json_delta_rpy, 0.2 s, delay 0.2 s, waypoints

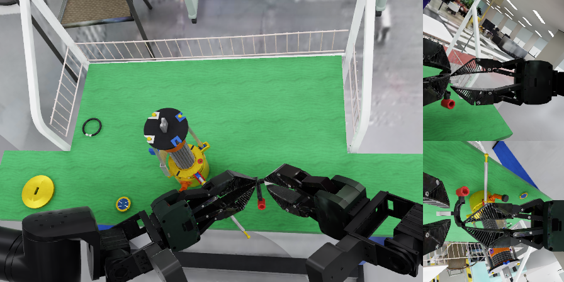R 374 -169 178, 41 77 -49, 58 20 79, 19. L 366 -133 196, 56 -80 -23, -60 -20 -78, 6. Camera 160 -200 874, 38 19 -91, 10 -98 -16

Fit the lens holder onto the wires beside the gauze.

{"right": {"position": {"x": 1.0, "y": -0.2, "z": -0.5}, "rotation": {"roll": -0.2, "pitch": 0.0, "yaw": -0.1}, "grip": 0.00}, "left": {"position": {"x": -0.3, "y": -0.2, "z": -0.2}, "rotation": {"roll": 0.0, "pitch": 0.5, "yaw": 0.5}, "grip": 0.00}}
